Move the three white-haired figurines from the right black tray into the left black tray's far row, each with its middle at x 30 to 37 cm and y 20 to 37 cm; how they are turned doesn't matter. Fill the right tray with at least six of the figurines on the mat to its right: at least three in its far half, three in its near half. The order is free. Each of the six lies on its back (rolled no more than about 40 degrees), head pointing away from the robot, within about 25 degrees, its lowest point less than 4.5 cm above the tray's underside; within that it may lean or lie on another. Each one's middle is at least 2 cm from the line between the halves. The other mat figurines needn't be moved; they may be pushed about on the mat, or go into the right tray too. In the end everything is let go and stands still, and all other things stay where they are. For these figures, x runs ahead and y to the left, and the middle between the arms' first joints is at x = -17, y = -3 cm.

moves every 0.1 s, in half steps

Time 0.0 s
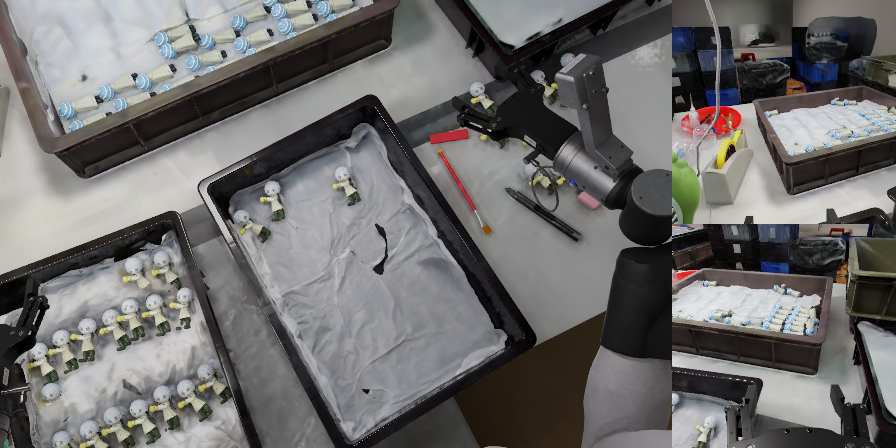C572 R547682357437528572576503565070e591706241 L404681288485529595599499516070e463704176

R519510495494498498462 L532512517492508499461
R541520489490498494462 L564524533482514497461
R569534485482498486475 L596532550468524498474
R582544480475494483493 L614538560458532498493
R595548481469492474500 L620540565458534502500
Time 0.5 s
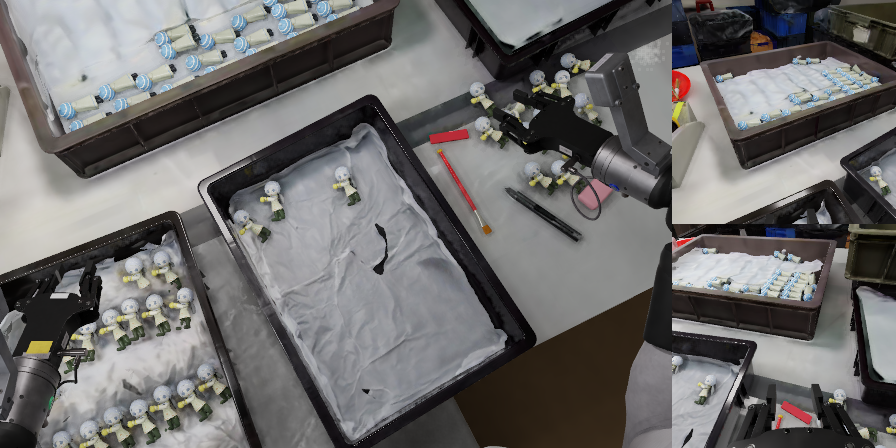C572 R561690353437545563573507568033e604702242 L425690298503553585600498498032e450700181

R560528490480496481500 L569518542472518504500
R560526490479496478500 L571522538464514503500e306354509
R574540479469490470500 L591544546448504505500e315342575
R592544482468490461500e629390523 L626572556432498507500e358360651
R593544480468490457500e618374523 L646596560424482506500e410382703
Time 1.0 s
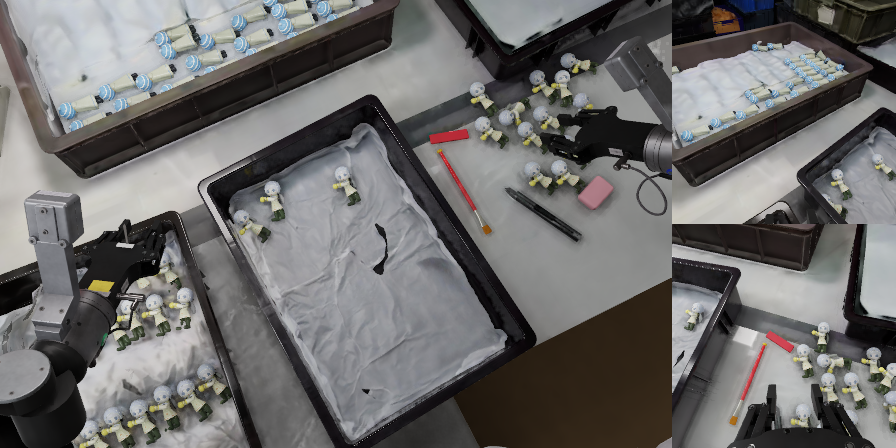C572 R579699348448573544569506572033e628684247 L443690311513561578599493489032e429687191

R596550477467490454500 L661614560416468509500e458392744
R587546478473490461500 L677626560416456511500e475358771
R586544479478492463500 L691638557413448512500e499320792
R570536483485496474500e535426504 L669636537416450520500e523322769
R553526487491498485500e526442495 L621624515428456529500e548340725
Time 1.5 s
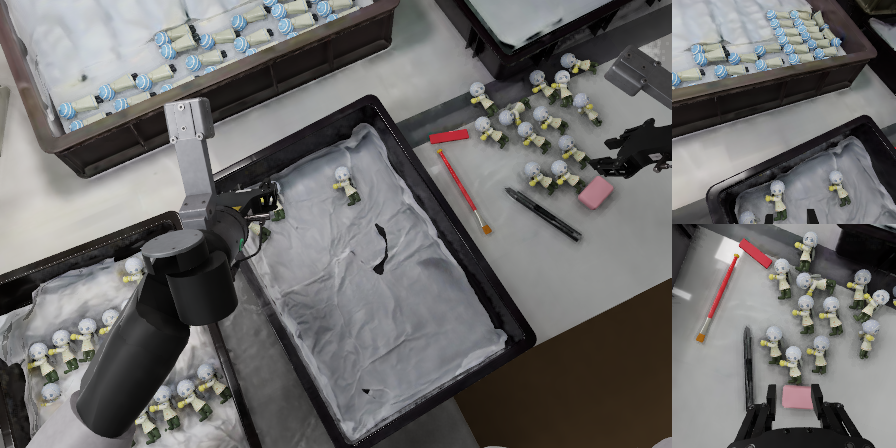C572 R599709343469592525565501576033e642663251 L477705327507582557598482513032e426672224

R532518490493498491500 L548578498454470533500e542386640
R511508494 L501518503486490523500e522444557
L491498505500498506500
hold
hold
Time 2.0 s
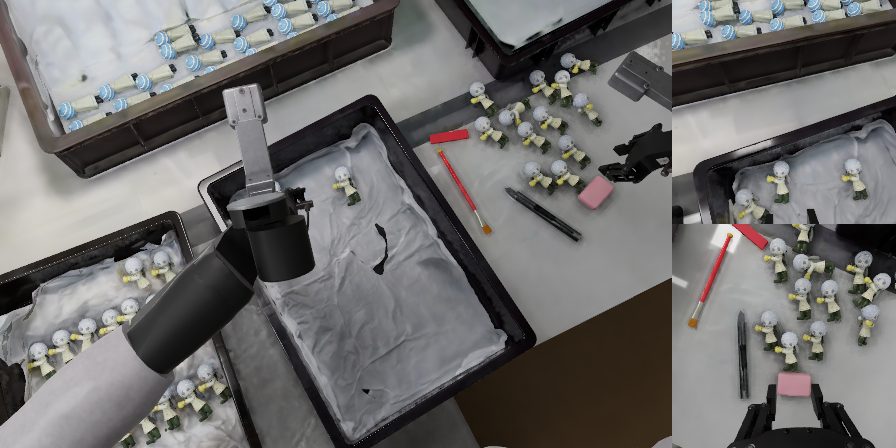C572 R602711342472593523565501576033e644659252 L480711327493588546597496522032e431659241

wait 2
R505518515501494498500 L498518499493492506500
R510536528501486498500 L496536498485484511500
R518554540498480499500 L500550500492488510500e519464532
R522564550496476498500e497442566 L494554504502492505500
R523554544496484498500e496438563 L497554497503498499500
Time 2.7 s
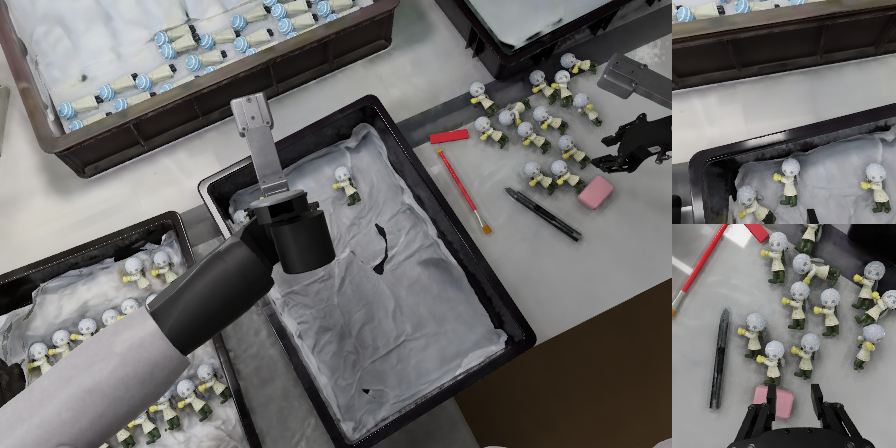C572 R604722351467593517552502586033e643653260 L480721327485590541595502531032e434655245

R526542532495492496500 L502544494504502495500
R513524516 L500524496
R510506506 L500510494e497494501
Le498490504
hold
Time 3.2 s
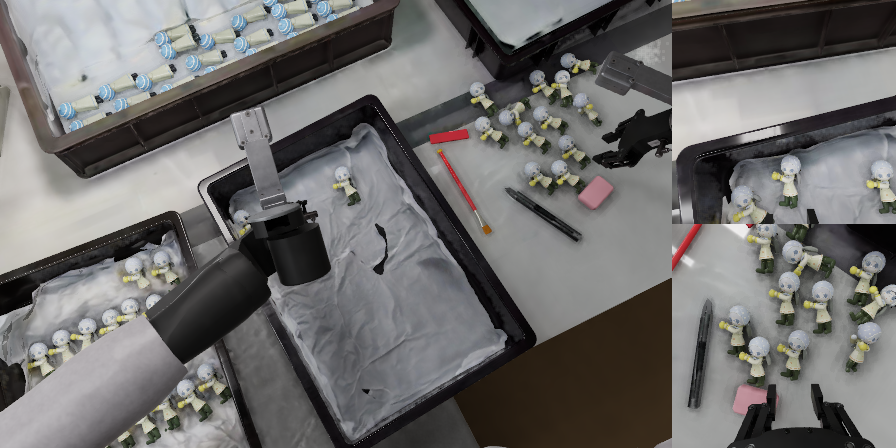C572 R606726354468594515550503587033e642646266 L479726326486589542595500531032e433656244

hold
hold
R491522505501506498500 L498522510
R484546508502510496500 L495544522502502501500
R482552506500504496500 L494554519
R486544507 L495550517
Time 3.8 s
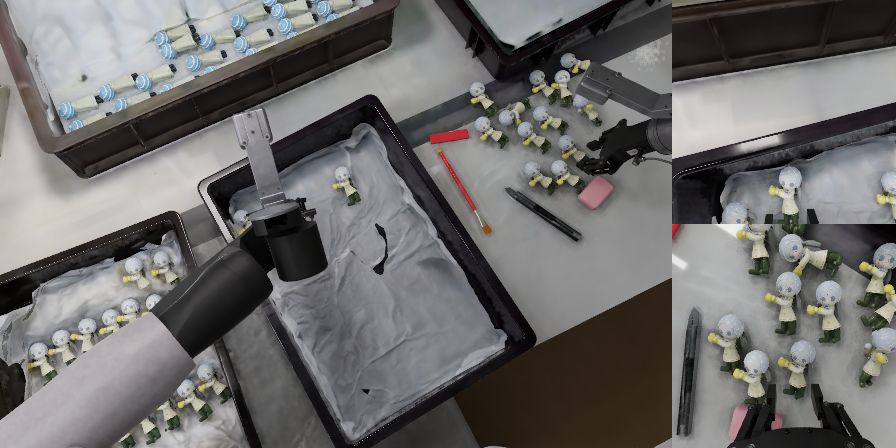C572 R603735354471594516553502585033e641645270 L479733330487589544595499530032e435658244

R495526513 L494538515
R484518513 L494528508
R489508506501502503467 L498516504499500502468
R493504501499502502467 L502506501499500502468
R499500502500502500481 L502502501500500500481e502490505
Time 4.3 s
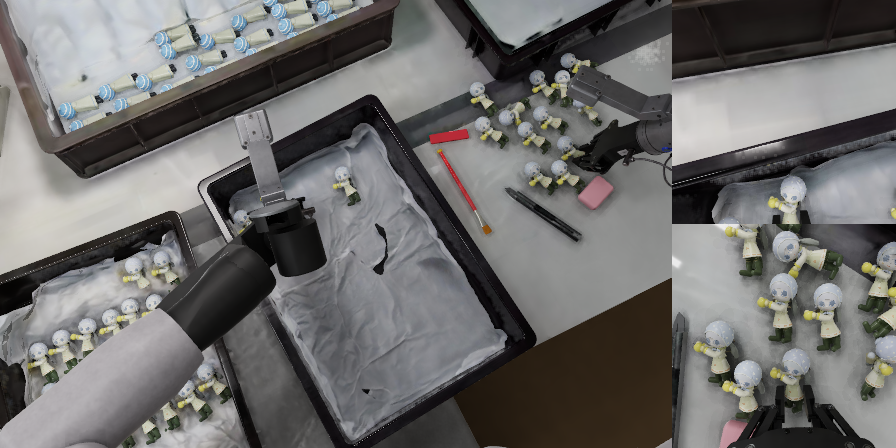C572 R602739356471594517554501584017e640649271 L478738332486589543595500530018e437660245

R498500499500500500483 L500502500500500500482e500490504
R500500500500500500484 L498502499501500503482
R500502500500500500484 L501502498500500500482
hold
hold
R501472498 L502472496
